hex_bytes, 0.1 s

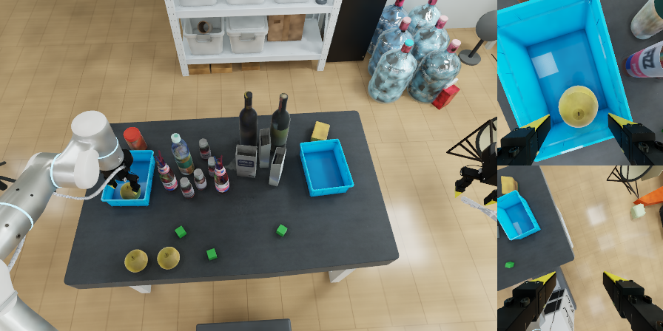R 602 798 361, 0 100 0, 95 0 -30, 69. L -472 1113 539, -1 100 -2, 96 0 -28, 81. Camera 1204, 0 87 50, 100 0 0

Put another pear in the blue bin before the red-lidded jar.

8008008008008008002D771C88C7AE8017F28DA0E8
